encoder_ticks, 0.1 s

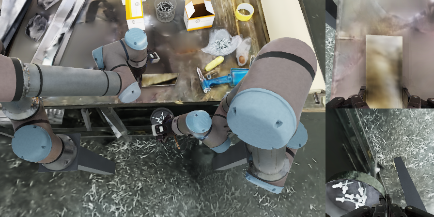R joints 147 -65 151 -205 -82 -12, 88 7 -14, 15 48 -86, -95 31 0, 4. L joints 25 -76 123 -132 -88 26, 321 94 32, 0 8 -100, 100 0 0, 62. Camera -162 -14 951, 34 0 -94, -4 -100 -2
3721,1310,3764,-282,1110,1909,4,2335,1180,3443,551,1049,2339,62

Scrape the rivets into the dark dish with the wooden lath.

3686,1135,3743,-79,1127,1879,0,2425,1242,3356,573,1057,2428,21
